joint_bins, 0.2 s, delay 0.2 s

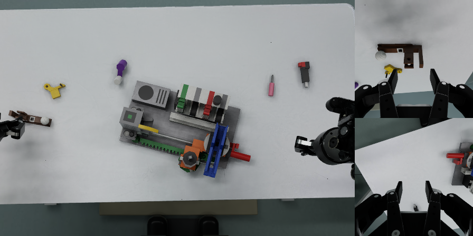R joints 135 -35 -75 100 3 37 -23, 312 -302 213, 2 1 -100, 27 96 1, 46. L joints -54 58 -2 -56 -88 26 20, 433 483 91, 49 -9 -87, 20 98 1, 59. Camera 186 27 1243, 21 0 -98, -1 -100 0

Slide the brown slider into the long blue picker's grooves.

128 128 128 128 128 128 128 131 130 120 129 139 129 126 131 172
